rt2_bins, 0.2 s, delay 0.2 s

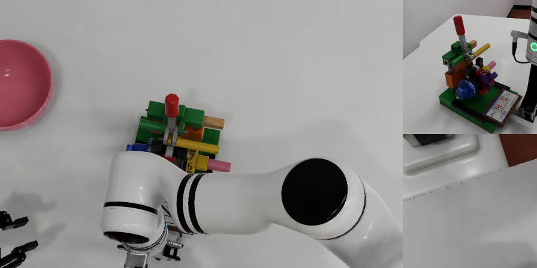R 239 69 36, -2 0 -100, 28 96 0, 14. L 259 230 160, 29 -76 -58, -94 -35 -1, 30. Camera 102 9 1035, 30 -3 -95, -9 -100 0

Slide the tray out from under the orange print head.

0 128 128 128 128 129 130 153 128 128 128 128 128 128 132
